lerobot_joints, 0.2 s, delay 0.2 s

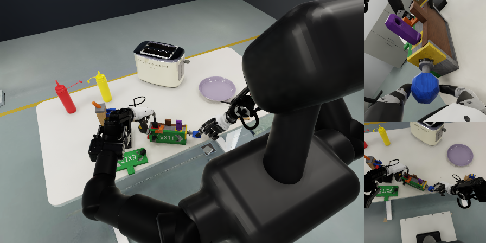R joints 104 -22 -48 101 41 -19 2, 380 -56 55, 15 92 -37, 59 -38 -71, 35, tips -21 114 186, -22 169 203, -34 117 152, -55 123 145, -76 129 139. L joints -52 23 -44 -61 125 -31 -26, 488 95 72, -31 -36 -88, 76 -65 0, 46, tips 20 124 171, 22 203 183, 30 145 130, 52 150 125, 74 154 119. Camera -105 274 811, 58 -31 -75, -47 -88 0
{"right_j1.pos": 104.1, "right_j2.pos": -21.5, "right_j3.pos": -47.7, "right_j4.pos": 101.1, "right_j5.pos": 40.5, "right_j6.pos": -19.1, "right_j7.pos": 2.3, "right_grip.pos": 37, "right_thumb_x.pos": -21.0, "right_thumb_y.pos": 113.7, "right_thumb_z.pos": 185.7, "right_index_x.pos": -21.5, "right_index_y.pos": 169.2, "right_index_z.pos": 203.1, "right_middle_x.pos": -33.8, "right_middle_y.pos": 117.4, "right_middle_z.pos": 151.8, "right_ring_x.pos": -54.9, "right_ring_y.pos": 123.2, "right_ring_z.pos": 145.2, "right_little_x.pos": -76.0, "right_little_y.pos": 129.3, "right_little_z.pos": 139.4, "left_j1.pos": -52.3, "left_j2.pos": 22.5, "left_j3.pos": -43.7, "left_j4.pos": -60.5, "left_j5.pos": 125.0, "left_j6.pos": -30.8, "left_j7.pos": -26.4, "left_grip.pos": 47, "left_thumb_x.pos": 19.8, "left_thumb_y.pos": 124.0, "left_thumb_z.pos": 171.2, "left_index_x.pos": 21.8, "left_index_y.pos": 203.5, "left_index_z.pos": 183.0, "left_middle_x.pos": 30.3, "left_middle_y.pos": 145.3, "left_middle_z.pos": 130.4, "left_ring_x.pos": 52.2, "left_ring_y.pos": 150.1, "left_ring_z.pos": 124.8, "left_little_x.pos": 73.5, "left_little_y.pos": 154.0, "left_little_z.pos": 119.0}

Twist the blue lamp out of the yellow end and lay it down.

{"right_j1.pos": 111.3, "right_j2.pos": -26.3, "right_j3.pos": -53.0, "right_j4.pos": 104.4, "right_j5.pos": 31.8, "right_j6.pos": -14.7, "right_j7.pos": -0.1, "right_grip.pos": 0, "right_thumb_x.pos": -21.0, "right_thumb_y.pos": 113.6, "right_thumb_z.pos": 185.8, "right_index_x.pos": -21.5, "right_index_y.pos": 169.2, "right_index_z.pos": 203.1, "right_middle_x.pos": -33.8, "right_middle_y.pos": 117.4, "right_middle_z.pos": 151.8, "right_ring_x.pos": -54.9, "right_ring_y.pos": 123.2, "right_ring_z.pos": 145.2, "right_little_x.pos": -76.0, "right_little_y.pos": 129.3, "right_little_z.pos": 139.4, "left_j1.pos": -52.3, "left_j2.pos": 22.5, "left_j3.pos": -43.7, "left_j4.pos": -60.5, "left_j5.pos": 125.0, "left_j6.pos": -30.8, "left_j7.pos": -26.4, "left_grip.pos": 0, "left_thumb_x.pos": 19.7, "left_thumb_y.pos": 123.8, "left_thumb_z.pos": 171.2, "left_index_x.pos": 21.8, "left_index_y.pos": 203.2, "left_index_z.pos": 183.0, "left_middle_x.pos": 30.3, "left_middle_y.pos": 145.3, "left_middle_z.pos": 130.4, "left_ring_x.pos": 52.2, "left_ring_y.pos": 150.1, "left_ring_z.pos": 124.8, "left_little_x.pos": 73.5, "left_little_y.pos": 154.0, "left_little_z.pos": 119.0}
